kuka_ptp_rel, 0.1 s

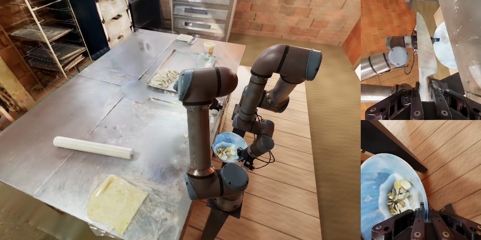R joints 176 -61 145 -165 -105 32, -43 -5 -110, 25 -17 -95, -79 53 -31, 6. L joints 29 -56 91 -73 -145 75, 168 -170 132, -94 -1 -35, 33 -28 -90, 25. Camera 77 727 949, 25 -63 -73, -93 -37 0

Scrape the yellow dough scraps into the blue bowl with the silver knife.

R: GRIP(0.0)
L: PTP_REL {A1 2.23, A2 1.89, A3 -5.07, A4 4.38, A5 1.61, A6 1.50}
L: GRIP(0.0)
